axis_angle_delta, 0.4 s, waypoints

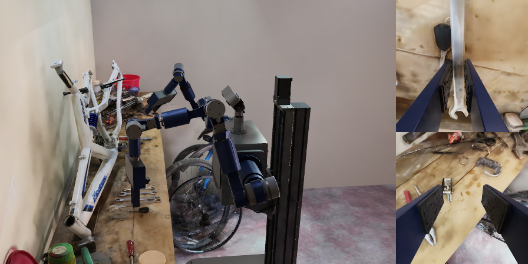R 421 -674 137, 49 -49 -72, -71 -71 0, 50. L 485 218 55, 3 5 -100, -24 97 4, 14. Base. Head 0 42. Camera 403 1658 855, -10 -93 -34, -99 11 0

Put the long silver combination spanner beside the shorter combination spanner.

right position: 0.0 0.0 0.0; gripper: 5.0
left position: -0.3 -7.6 -0.8; rotation: -0.16 0.14 -0.98 13.8; gripper: 0.0
base: 0.0 0.0 0.0
head: 0.0 -0.1
